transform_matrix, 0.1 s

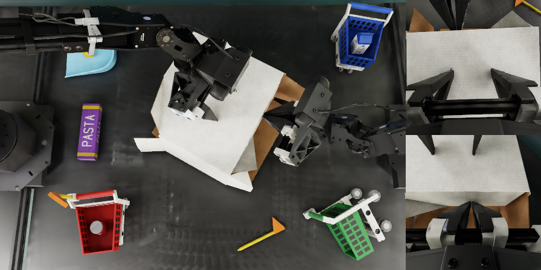R 46 -107 106, 39 72 -57, 88 -48 -1, 0. L 64 -8 149, -25 -48 -84, -88 48 -1, 63. Camera -165 8 802, 24 3 -97, 1 -100 -3
right matrix: 0.280 0.876 0.392 0.046 0.493 -0.482 0.724 -0.107 0.823 -0.010 -0.567 0.106; gripper: 0.000
left matrix: -0.411 -0.877 -0.249 0.064 -0.736 0.480 -0.476 -0.008 0.537 -0.012 -0.843 0.149; gripper: 0.063

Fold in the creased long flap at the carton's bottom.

right matrix: 0.302 0.857 0.417 0.061 0.500 -0.515 0.697 -0.120 0.812 -0.002 -0.584 0.104
left matrix: -0.421 -0.873 -0.247 0.068 -0.751 0.488 -0.446 0.001 0.510 -0.002 -0.860 0.136
